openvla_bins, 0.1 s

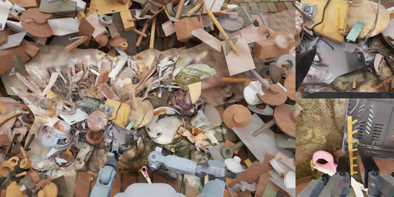R 49 511 1396, 0 48 88, 94 30 -17, 13. L -199 308 1331, 12 -46 88, 99 10 -8, 101. Camera 1551, 0 -47 -88

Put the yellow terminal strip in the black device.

139 130 127 128 121 114 0 128 128 128 128 128 128 255
